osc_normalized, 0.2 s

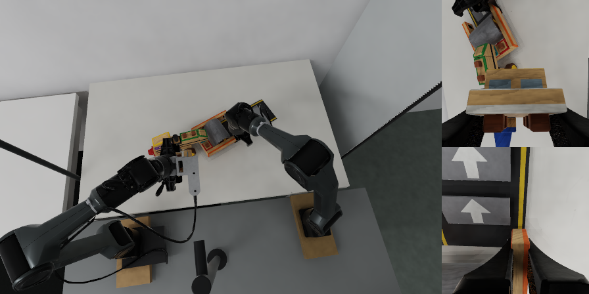R 338 -90 33, 2 2 -100, -89 -46 -3, 15. L 197 115 213, 40 -20 -90, -91 3 -41, 63. Camera -46 -5 908, 37 -2 -93, -9 -100 -2

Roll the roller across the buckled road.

[0.000, 0.000, 0.000, 0.000, 0.000, 0.000, 1.00, 0.023, 0.029, 0.024, 0.130, -0.093, -0.148, 0.54]
